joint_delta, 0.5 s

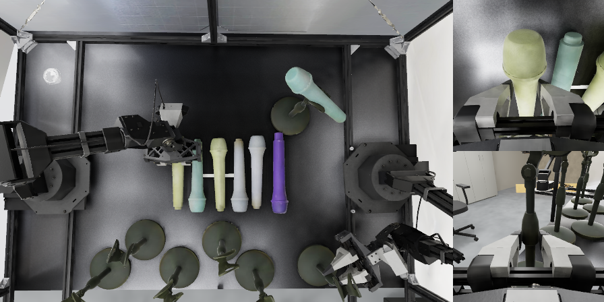R joints 90 22 72 61 -90 5, -256 -289 119, -51 86 0, 86 51 0, 24. L joints 16 16 26 -18 54 -62, 47 117 27, -26 -1 -97, 0 -100 1, 33. Camera 4 -14 927, 8 -1 -100, 0 -100 1

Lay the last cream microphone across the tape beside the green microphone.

R500504500490500503476 L497504501498502498467
